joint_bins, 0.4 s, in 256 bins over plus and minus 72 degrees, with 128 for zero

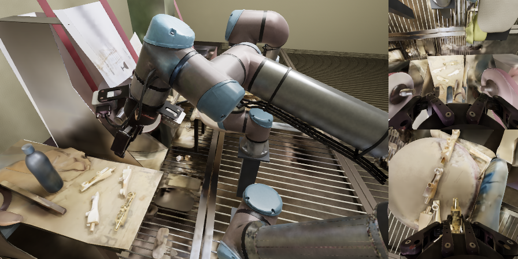R joints -4 -82 119 -127 -89 65, 106 -712 84, 0 -1 -100, 38 -93 1, 28. L joints 71 -126 111 -102 -81 -14, 376 290 416, 47 1 -88, 2 100 2, 88. Camera 112 627 768, 20 -76 -62, -97 -24 -1

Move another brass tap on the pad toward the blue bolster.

128 133 131 121 128 128 0 128 128 128 128 128 128 255
